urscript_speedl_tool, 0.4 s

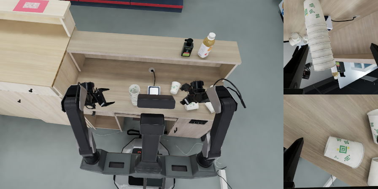R 328 1030 508, -12 89 44, 81 -17 57, 106. L -205 992 495, 64 63 44, -43 -18 88, 90. Camera 1158, 1 89 46, 100 -1 0

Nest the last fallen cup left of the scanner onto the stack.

speedl(in_tool([0.000, 0.000, 0.000, 0.00, 0.00, 0.00]), a=5) # right
rq_move(0) # right
speedl(in_tool([0.122, 0.034, -0.047, -0.14, 0.45, 0.07]), a=5) # left
rq_move(38) # left
